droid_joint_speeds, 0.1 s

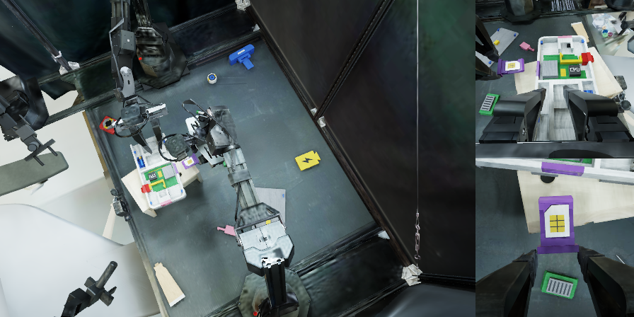R joints -8 24 -22 23 91 -101, -21 3 171, -39 -3 -92, -6 100 -1, 33. L joints -26 -15 38 48 24 -58, -123 75 196, -7 -80 -60, -99 10 -2, 22. Camera -40 -298 1037, 13 27 -95, 90 -44 0

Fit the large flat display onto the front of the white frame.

[0.00, 0.00, 0.00, 0.00, 0.00, 0.00, 1.00, 0.00, 0.07, 0.04, 0.29, -0.04, -0.34, 0.63]
